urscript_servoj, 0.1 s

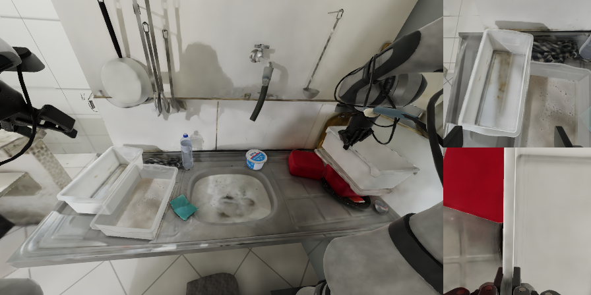R joints -14 4 -19 -122 -5 130 -28, 469 -640 254, 2 -13 -99, -5 -99 13, 12. L joints 7 -65 4 -164 -1 128 10, 350 360 400, 50 1 -87, -1 -100 -1, 89. Camera -18 -11 627, 79 -11 -60, -10 -99 5
servoj([-0.2520, 0.0778, -0.3399, -2.1207, -0.0942, 2.2770, -0.4898]) # right
rq_move(221) # right
servoj([0.1245, -1.1276, 0.0695, -2.8598, -0.0183, 2.2405, 0.1805]) # left
rq_move(0) # left

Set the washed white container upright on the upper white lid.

servoj([-0.2736, 0.1596, -0.3461, -2.0502, -0.0672, 2.2907, -0.5416]) # right
rq_move(254) # right
